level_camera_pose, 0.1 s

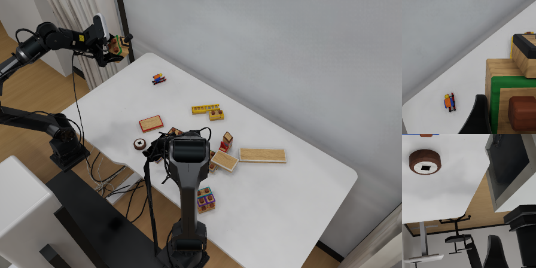R -179 1001 704, -70 64 30, -51 -15 -85, 45. L -277 725 916, 67 58 46, 30 36 -88, 63. Camera 1182, 0 79 61, 100 0 0
R455750426430564530449485415045 L431681479567558546530536412063

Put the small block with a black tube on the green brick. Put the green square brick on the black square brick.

R462744423430566528456490411045 L430685479564562546530535411022
